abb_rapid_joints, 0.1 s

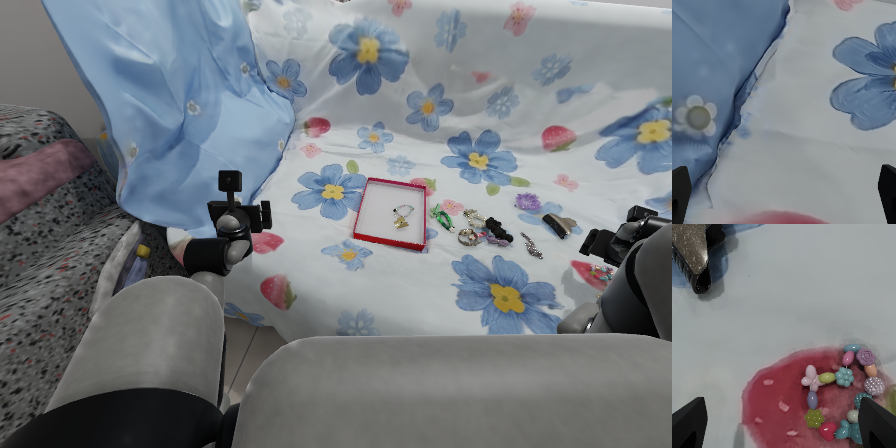R joints -7 22 48 -83 -1 60 -20, 455 -636 85, 49 -39 -78, -61 -79 1, 71. L joints 23 19 14 -141 17 46 -2, 540 272 181, 93 1 -37, 1 -100 0, 89. Torso joints 302. Base. Camera 60 62 617, 69 -1 -72, -1 -100 1
T_ROB_R: MoveAbsJ [-7.2,21.9,47.6,-83.1,-1.0,60.3,-19.6], vmax, fine, tool0;
T_ROB_R: g_MoveTo 71.3;
T_ROB_L: MoveAbsJ [23.0,18.7,13.9,-140.6,17.0,46.5,-2.3], vmax, fine, tool0;
T_ROB_L: g_MoveTo 88.8;
Set_torso [302.2];
Set_base [0.0,0.0,0.0];

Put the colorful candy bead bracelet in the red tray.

T_ROB_R: MoveAbsJ [-8.1,23.3,48.3,-80.6,-0.7,58.9,-20.1], vmax, fine, tool0;
T_ROB_R: g_MoveTo 70.9;
